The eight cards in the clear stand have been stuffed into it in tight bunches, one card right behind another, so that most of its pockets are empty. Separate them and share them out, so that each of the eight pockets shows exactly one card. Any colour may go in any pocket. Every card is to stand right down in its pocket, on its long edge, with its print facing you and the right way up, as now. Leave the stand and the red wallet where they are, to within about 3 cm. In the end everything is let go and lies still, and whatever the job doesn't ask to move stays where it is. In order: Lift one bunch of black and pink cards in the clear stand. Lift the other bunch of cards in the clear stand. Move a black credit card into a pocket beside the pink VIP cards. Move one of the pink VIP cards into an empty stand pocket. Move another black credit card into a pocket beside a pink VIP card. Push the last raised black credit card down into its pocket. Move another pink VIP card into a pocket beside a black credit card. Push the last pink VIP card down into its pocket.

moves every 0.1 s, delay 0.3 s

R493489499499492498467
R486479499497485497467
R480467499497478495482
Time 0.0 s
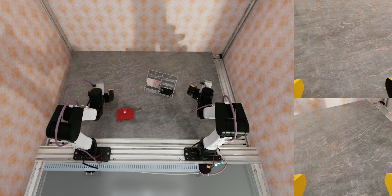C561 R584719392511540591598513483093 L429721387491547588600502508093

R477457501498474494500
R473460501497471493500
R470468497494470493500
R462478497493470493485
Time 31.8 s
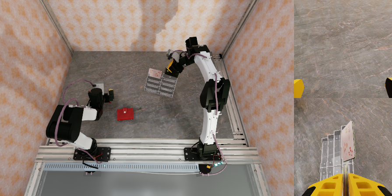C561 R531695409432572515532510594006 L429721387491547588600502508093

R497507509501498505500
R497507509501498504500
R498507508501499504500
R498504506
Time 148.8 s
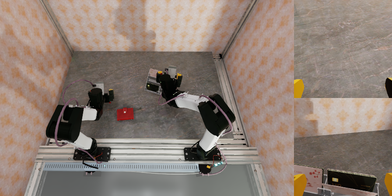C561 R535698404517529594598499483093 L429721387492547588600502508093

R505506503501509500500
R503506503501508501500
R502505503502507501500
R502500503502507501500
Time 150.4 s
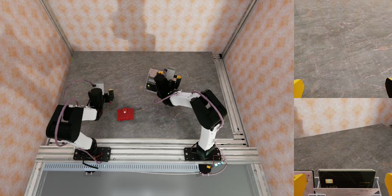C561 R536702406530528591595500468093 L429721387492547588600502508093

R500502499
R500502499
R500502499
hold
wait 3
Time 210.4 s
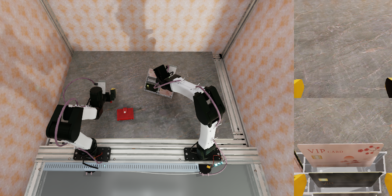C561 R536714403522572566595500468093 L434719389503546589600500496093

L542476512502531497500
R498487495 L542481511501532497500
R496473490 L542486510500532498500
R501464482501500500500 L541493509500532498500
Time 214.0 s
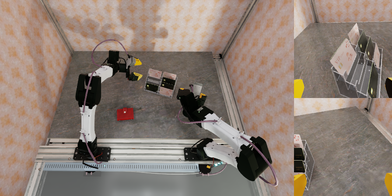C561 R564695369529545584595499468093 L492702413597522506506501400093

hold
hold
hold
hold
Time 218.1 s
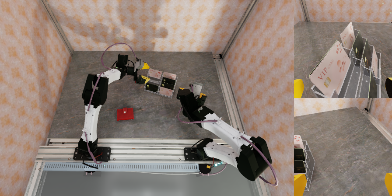C561 R564695369529545585595499468093 L504708411598522501502496400093

L501496503
L501495503
L500495503
L500495502
L500497501
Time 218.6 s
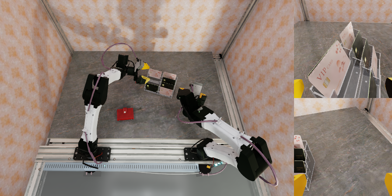C561 R564695369529545585595499468093 L504708411598522501502495400093

hold
hold
L500500501500499501500
L499501502500498501500
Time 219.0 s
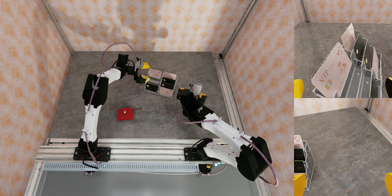C561 R564695369529545585595499468093 L504707412598522501502496400093

L499501502
hold
hold
hold
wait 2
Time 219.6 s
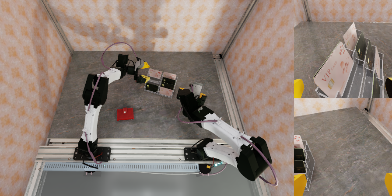C561 R564695369529545585595499468093 L504708412597522502503496400093

L497499500
L494499500
L494499500
L495498496
L496497493
L496497493
L496496493
L497494495
L497493495
L497493495
L497493495
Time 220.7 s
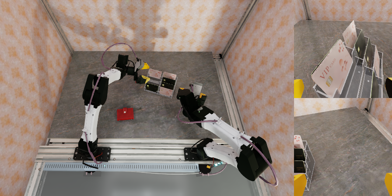C561 R564695369529545585595499468093 L504709412597523502504495400093

L497491496
L498488498503500500500
L498487499503500499500
L499490499
L499497500
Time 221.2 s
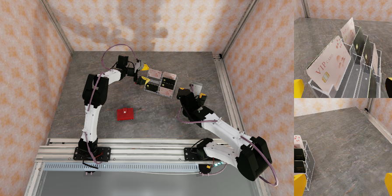C561 R564695369529545585595499468093 L504710411597523502504494400093

L499503500
L499504500
L499504501
L499502501
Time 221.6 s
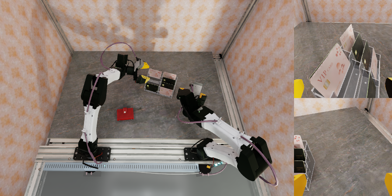C561 R564695369529545585595499468093 L504706410597522503503496400093

L499502501
L499502501
hold
L501502500
L501502500
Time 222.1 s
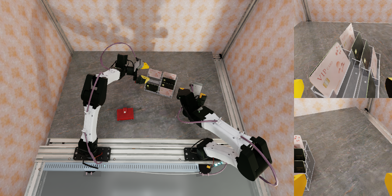C561 R564695369529545585595499468093 L503707410597522503504496400093

L501502500
L501502500
L501502500
L501502500
L501502500
L503503500
L506505500
L506505501
L506505501
L504506501
L503506501
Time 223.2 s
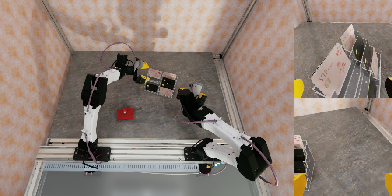C561 R564695369529545585595499468093 L503706411597522503504497400093

L503506501
L503506501
L503506501
L503505501
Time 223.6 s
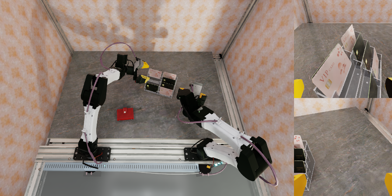C561 R564695369529545585595499468093 L503706411598522503504498400093

L503503501
L503499501
L502498501
L501499501
hold
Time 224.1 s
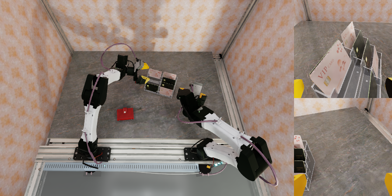C561 R564695369529545585595499468093 L504708411597522503504496400093

hold
L500499499501501500500
L500498497500502499500
L500498497
L500499497
L500499497
L500499497
L500499497
L500499497
L500499497
L500499497
L500499497
L500500498
hold
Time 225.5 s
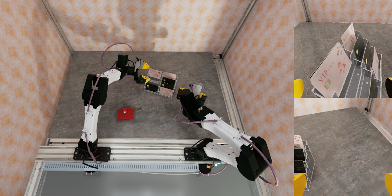C561 R564695369529545585595499468093 L504707411598522502503496400093

hold
hold
hold
hold
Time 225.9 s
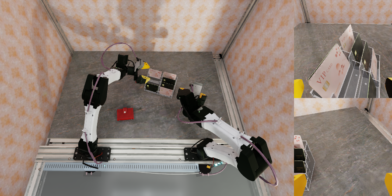C561 R564695369529545585595499468093 L505707411598521501502496400093

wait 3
L499502502500498502500
L499503505501496503500
L499503505501496503500
L499502506501496502500
L499502505501497502500
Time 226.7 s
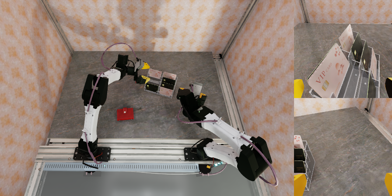C561 R564695369529545585595499468093 L504707410598521501502496400093

L499502505501497502500
L499502505501497502500
L499502505500497502500
L499502505500497502500
L499501504
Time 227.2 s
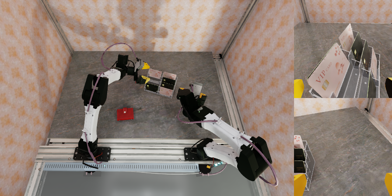C561 R564695369529545585595499468093 L504707410598521501502496400093

L500501502
hold
hold
hold
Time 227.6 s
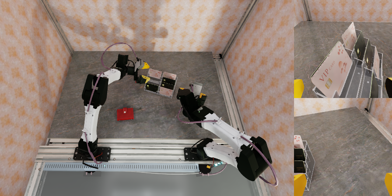C561 R564695369529545585595499468093 L504708412597523503504497400093

hold
L498499499
L495499500
L495497498
L496496496
L498495495
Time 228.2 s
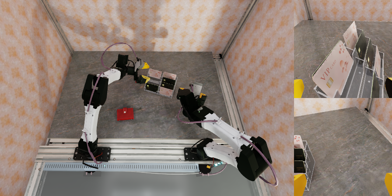C561 R564695369529545585595499468093 L504708412597524504505497400093

L498495496
L498495496
L498495496
L498495496
L498495496
L498495496
L498495496
L499493497
L499491498
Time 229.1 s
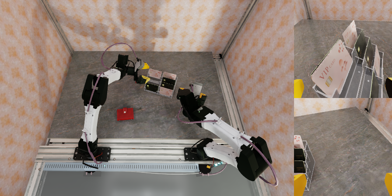C561 R564695369529545585595499468093 L504709411597524504505496400093

L499490498
L499491499
L499493499
L500496500
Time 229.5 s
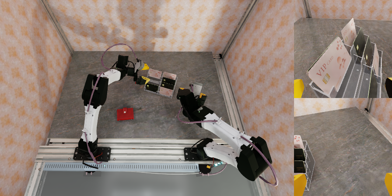C561 R564695369529545585595499468093 L504709411597524503505495400093

hold
hold
hold
L501500501
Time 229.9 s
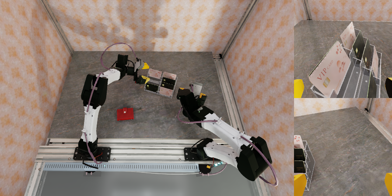C561 R564695369529545585595499468093 L504707410597524503504497400093

L503501501
L503501501
L502501501
L502501501
L502501501
L502501501
L502501501
L502501501
L502501501
L502501501
L502500501
L501500502
L501501502
L501501502
L501501502
L500501502
L500501502
L500501502
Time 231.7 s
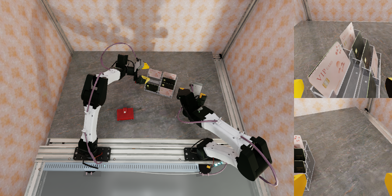C561 R564695369529545585595499468093 L504707410597523503504497400093

L500501501
L500502501
L500503500
L500503500
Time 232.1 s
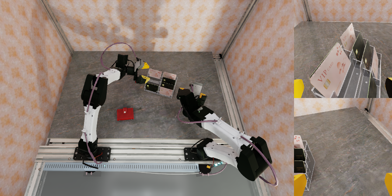C561 R564695369529545585595499468093 L504707411597523503504497400093

L500503500
L500503501
L500503500
L500503501
L501503500
L502502500
L502502501
L502502501
L502502501
L501502501
L501502501
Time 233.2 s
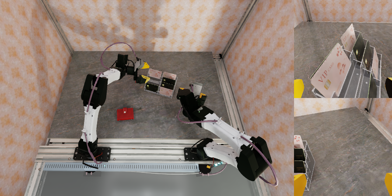C561 R564695369529545585595499468093 L504706411597523504505497400093

L501503500
L501503500
L501503500
L501503500
L501503500
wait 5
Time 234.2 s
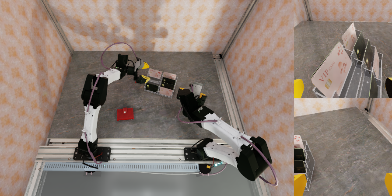C561 R564695369529545585595499468093 L504707411597523504505497400093

hold
L500499500
L501499500
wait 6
L500500500500500500460
L500500500500500500460
L500500500500500500460
L500500500500500500477
L500500500500500500486
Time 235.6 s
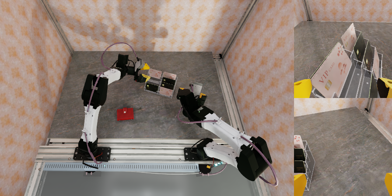C561 R564695369529545585595499468093 L505707411597523504505497400054

hold
hold
hold
hold
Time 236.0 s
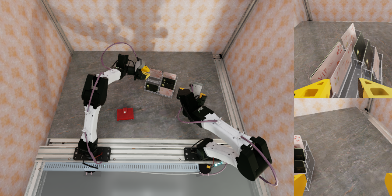C561 R564695369529545585595499468093 L505707411597523504505497400031

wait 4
L500500500500500500515
L500500500500500500515
L500500500500500500509
hold
hold
